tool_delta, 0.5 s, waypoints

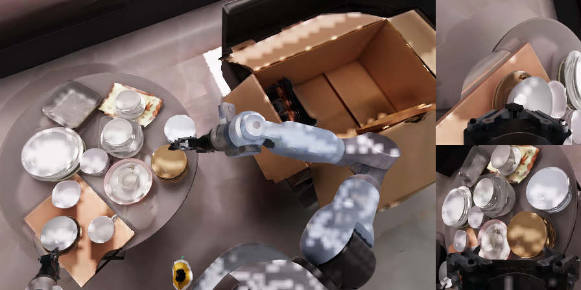R -114 884 360, -64 76 12, 77 62 18, 103. L -527 1029 69, -30 76 57, -7 -62 78, 2. Camera 1134, 0 92 39, 100 0 0

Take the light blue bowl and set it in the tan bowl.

R500500500500500500501 L498490511500500501498
